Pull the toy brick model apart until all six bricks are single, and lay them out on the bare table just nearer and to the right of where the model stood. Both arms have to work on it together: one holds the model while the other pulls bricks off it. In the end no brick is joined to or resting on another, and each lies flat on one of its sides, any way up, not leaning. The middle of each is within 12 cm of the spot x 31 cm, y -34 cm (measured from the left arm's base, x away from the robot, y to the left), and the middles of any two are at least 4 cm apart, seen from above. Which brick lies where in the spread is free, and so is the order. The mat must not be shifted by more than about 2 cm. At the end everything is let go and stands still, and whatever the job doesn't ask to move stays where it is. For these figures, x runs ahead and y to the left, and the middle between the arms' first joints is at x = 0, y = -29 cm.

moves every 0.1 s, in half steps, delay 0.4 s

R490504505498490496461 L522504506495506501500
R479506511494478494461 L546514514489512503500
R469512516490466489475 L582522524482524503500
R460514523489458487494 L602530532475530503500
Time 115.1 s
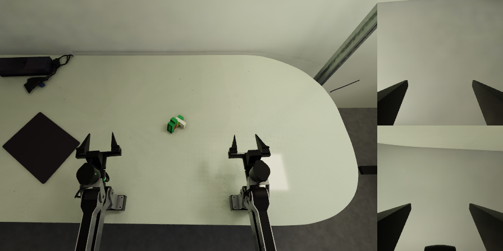C562 R564693340496507600400503495088 L413687338489499599401491488088

R458520526485456486500 L621536536468534506500
R457522525483454485500 L627542537464536509500
R457520525485452486500 L631544538464536509500
R458516526487452487500 L627544537464534509500
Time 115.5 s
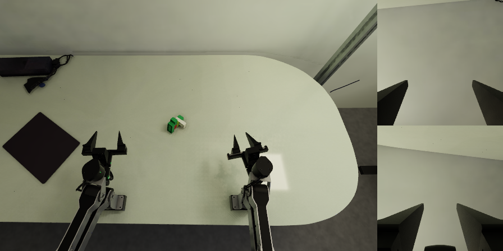C562 R558694342477513596403509475049 L422688341496505600401490496088

R457516528485452486500 L626546539467536508500
R456516527485452486500 L622546542467534508500
R453514528484452488500 L616556545467532508500
R453514528484452488500 L612562547467532508500
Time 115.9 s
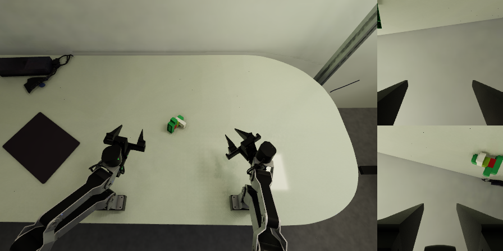C562 R548699346448526581419515443049 L446694348518525595403489521088

R457510525487454487500 L591570546471528508500
R459508524488458488500 L573570545474524508500
R468504522491466492500 L547562534480520506500
R474502519491474495500 L526550527482516506500
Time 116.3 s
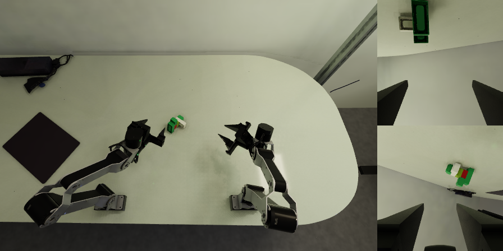C562 R539703351428540556445516418049 L470701357538544581411493545088

R487500511495486497500 L509530512490508505500
R494496506 L501512505
R499496502 L499506497
hold
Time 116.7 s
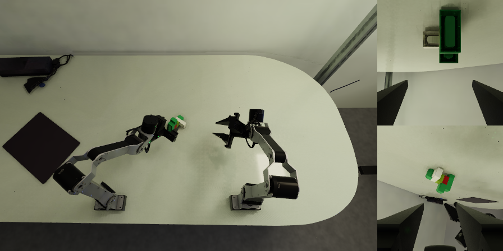C562 R532706354420551532471513405049 L484712364550556566421499561088

L499502497
L499502497
L498502496
L498502496
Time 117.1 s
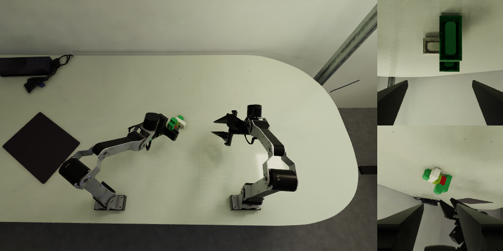C562 R531706356419552528474512404049 L484715365550559563422500562088

L498502496
L498502496
L498502496
L498502496
L499502497
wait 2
L505520503
L510538511
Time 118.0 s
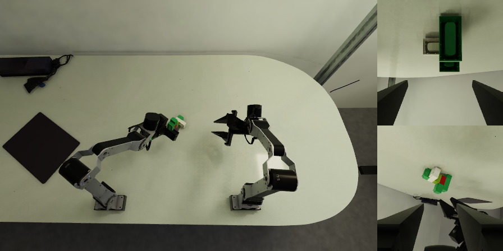C562 R531706356419552528475512404049 L484715365550559563422499562088

L520564521
L526580527
L526574530
L526562530
L525540529
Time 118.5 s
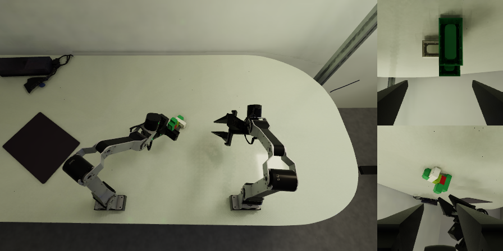C562 R531706356419552528475512404049 L486718367550558564422499562088

L522530525
L517518518
L513512513
L509506505
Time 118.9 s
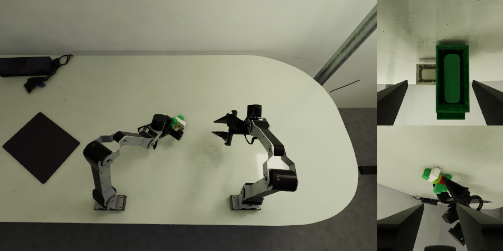C562 R531706356419552528475512404049 L490730373550560563422499562088

L505500503
L504498500
hold
hold
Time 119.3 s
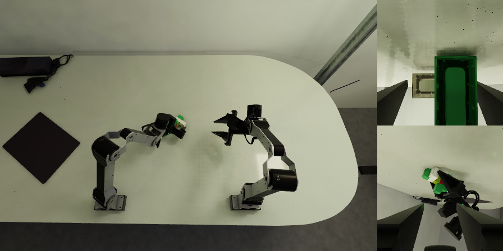C562 R531706356419552528475512404049 L492734376549560563422499562088

hold
L507500500
L511500502
L509500501501500498462
L504500500498500499462
L500500500498498499475
L500500500500500500487
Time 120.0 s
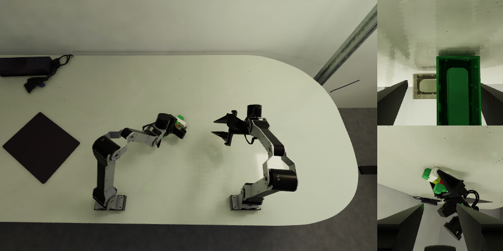C562 R531706356419552528475512404049 L493734376549560563422499562088

L500500500500500500487
L500500500500500500487
R478508505498494499500 L500488500
R456516511497488498500 L499478497
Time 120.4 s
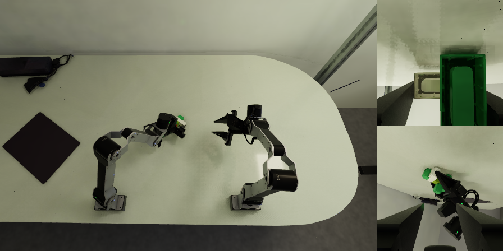C562 R531706356419552528475512404049 L494734376550559563422499562063

R431528521494480494500 L484478481500518500490
R420534528494476491500 L473472467501536498490
R413534531495474490500 L456484461501538498490
R415534532495474490500 L449494460500538500490
R414536530492474490500 L451502454498540499490
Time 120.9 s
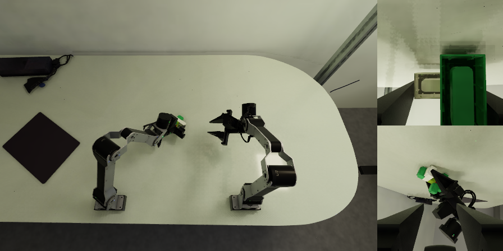C562 R525707356417552521482510402049 L494733375552560561424499565063

R412538529492474490500 L450502455498540499490
R414544522494474491500 L455502463500532500490
R416550519495474490500 L462502470498526499490
R431550510495478490500 L474500477498524499490
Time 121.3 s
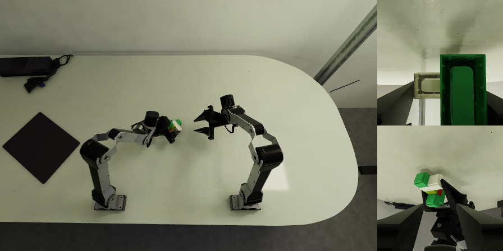C562 R507714361418558503501506400049 L488731366568559543447499585063

R444546503497482493500 L481500486498520499490
R464534502498492496500 L490496497500510500490
R476526502 L496496502
R489514503
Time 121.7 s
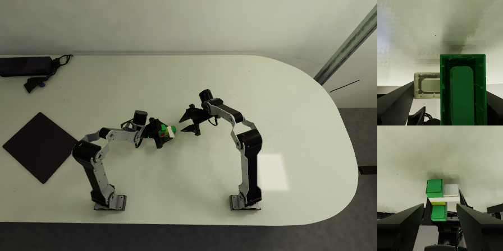C562 R491723363423562485519500402049 L481732358576560525470499595063

R495506504
R500502504
R500502504
R501502505
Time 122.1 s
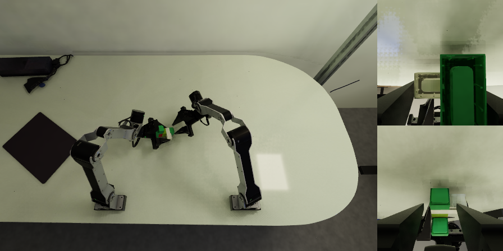C562 R483729363426563479526497403049 L479732357578560519476500597063

R501502505
R500502504
R500504504
R501504503
R501504503
R501502503
R501502503
R501504503
R497510501
R491516499
R488522497
R490526494
R495522497
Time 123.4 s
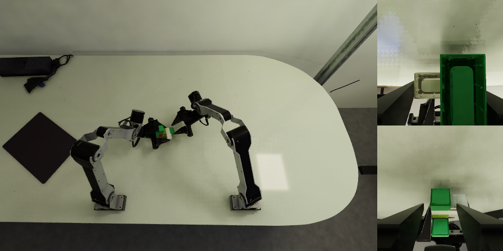C562 R483729363426563479526498403049 L479732357578560519476499597063

R498516499
R500510500501500498468
R500506500501500498468
R502506501501502498482
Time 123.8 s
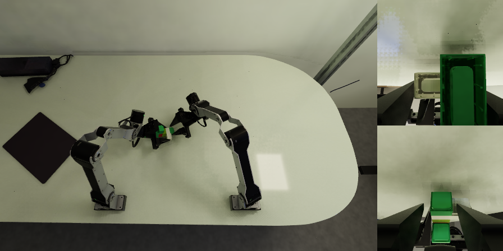C562 R480732362425563479526498403049 L479732357578560519476499597063

R502506501501502498488
R502504501501500498488
R502504501501500498488
R507506504
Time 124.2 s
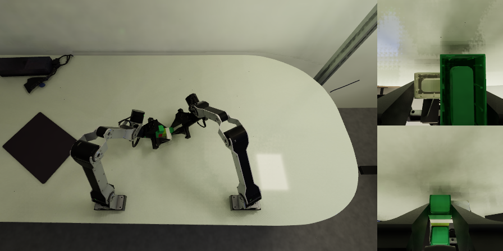C562 R480733362426563479526498403031 L479732357577560520476499597063

R512506503
R522508506
R529508506
R539502509
R546496514498506496490 L496502502
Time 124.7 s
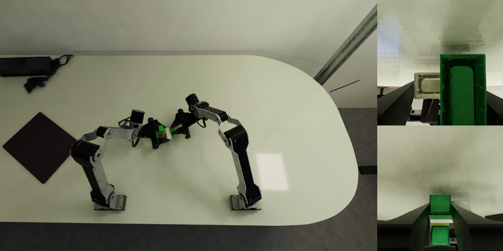C562 R480733362426563479526499403031 L479732357577560519476500597063

R541494513498506496490 L493502503
R520488505
R507492500
R503496502
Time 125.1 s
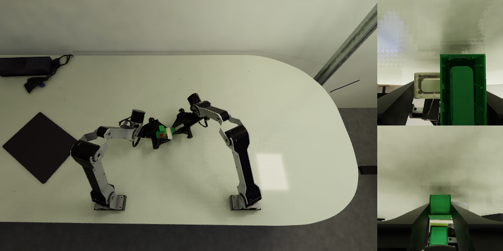C562 R484733363425563478527499404031 L479731357578559519477499597063

hold
hold
hold
hold
